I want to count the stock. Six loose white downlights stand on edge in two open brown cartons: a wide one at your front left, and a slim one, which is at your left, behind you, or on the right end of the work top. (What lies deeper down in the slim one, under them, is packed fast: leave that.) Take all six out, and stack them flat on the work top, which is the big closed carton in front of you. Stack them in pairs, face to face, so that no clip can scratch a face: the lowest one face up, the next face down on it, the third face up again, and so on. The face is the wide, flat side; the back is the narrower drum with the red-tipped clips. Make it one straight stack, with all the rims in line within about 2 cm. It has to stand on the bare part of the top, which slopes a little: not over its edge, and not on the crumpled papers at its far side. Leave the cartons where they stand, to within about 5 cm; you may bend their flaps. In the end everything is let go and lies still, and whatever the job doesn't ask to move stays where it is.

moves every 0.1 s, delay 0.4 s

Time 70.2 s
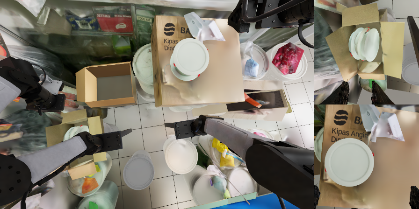C580 R560560313498584554599494514094 L399636263470594482595530500026

L505493477490501498500
L506495481492500498500
L506498486494500497500
L505499491496500498500
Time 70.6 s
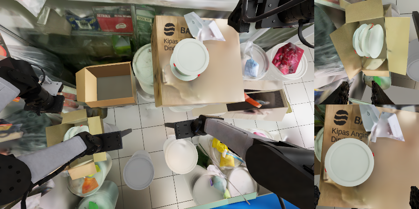C580 R560560313498584554599494514094 L399635261469593479595531498026

L504500495
L502500498
hold
hold
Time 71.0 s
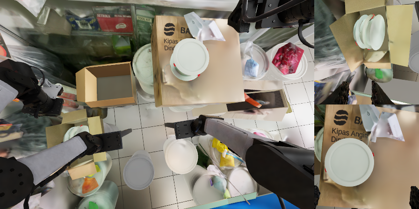C580 R560560313498584554599494514094 L400633257470592473595530495026

hold
hold
hold
hold
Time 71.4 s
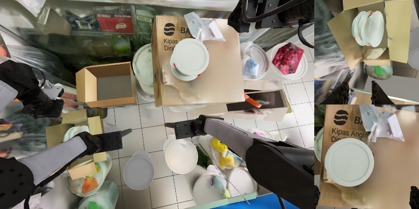C580 R560560313498584554599494514094 L400633256471592472595529495026

hold
L489509512506500502500
L477518522511499504500
L461537522514497504500
L451556518515496502500
L452572504514497498500
L455577495514499497500
L466577482515502494500
L475575472515505491500
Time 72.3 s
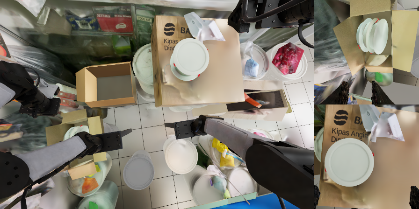C580 R560560313498584554599494514094 L391640258469592477595532503026

L492567462516507488500
L506561457517510486500
L517550457520509488500
L524543460521507490500
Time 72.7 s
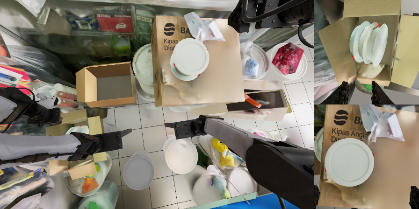C580 R560560313498584554599494514094 L382664246482596481597521514026

L515536469520504495500
L505532477517502499500
L490530491513503502500
L477529499510504504500
